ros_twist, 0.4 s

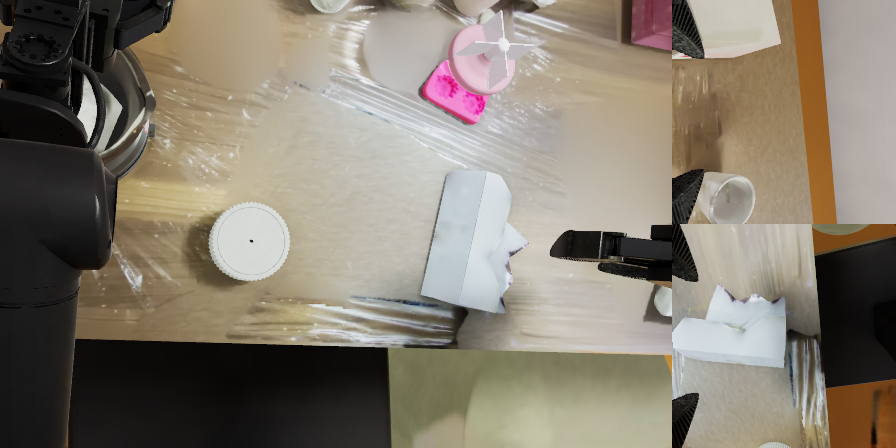R 177 -270 127, 7 40 -91, 16 90 40, 94. L 477 225 166, 79 -14 -59, -17 -99 1, 95. Camera 154 202 851, 8 -28 -96, -3 -96 28

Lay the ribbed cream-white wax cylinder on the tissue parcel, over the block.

right_twist: {linear: {x: 0.005, y: 0.103, z: -0.011}, angular: {x: -0.13, y: 0.02, z: -0.02}}
right_gripper: {position: 0.094}
left_twist: {linear: {x: 0.000, y: 0.000, z: 0.000}, angular: {x: 0.00, y: 0.00, z: 0.00}}
left_gripper: {position: 0.095}
